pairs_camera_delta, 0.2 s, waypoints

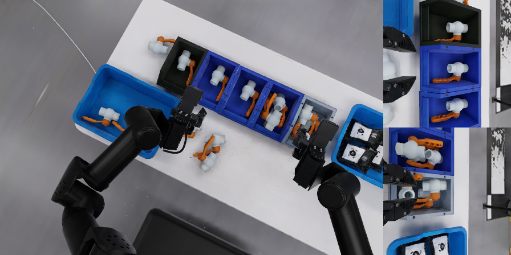R 376 24 1290, 24 -36 90, 91 42 -8, 27. L 9 -65 1344, 25 -33 91, 89 44 -8, 48. Camera 1410, 0 -19 -98

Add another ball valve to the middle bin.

R: position x=+37 y=+6 z=+0 rotation rx=+0.1 ry=+0.3 rz=+0.4 grip=-1 | L: position x=+4 y=+35 z=-5 rotation rx=-0.2 ry=+0.3 rz=+0.2 grip=+1
